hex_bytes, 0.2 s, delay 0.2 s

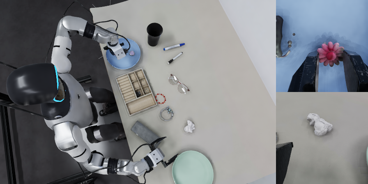R 145 825 -33, 83 21 52, 55 -13 -83, 83. L -127 888 467, -1 100 -1, -84 -1 -54, 21. Camera 913, 0 97 26, 100 0 0

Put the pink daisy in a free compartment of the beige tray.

8008008008008008000009A37CD77B80D804BB1D42
